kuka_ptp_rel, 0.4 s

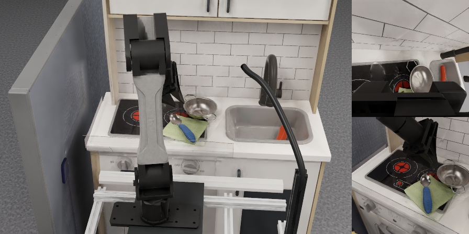R joints 11 107 69 -24 35 2, 403 -23 122, 49 -49 -72, -15 -86 49, 28. Camera -828 -105 914, 82 6 -56, 7 -100 0

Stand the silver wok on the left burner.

PTP_REL {A1 -1.61, A2 2.66, A3 0.33, A4 3.65, A5 -0.99, A6 -2.11}
GRIP(29.0)
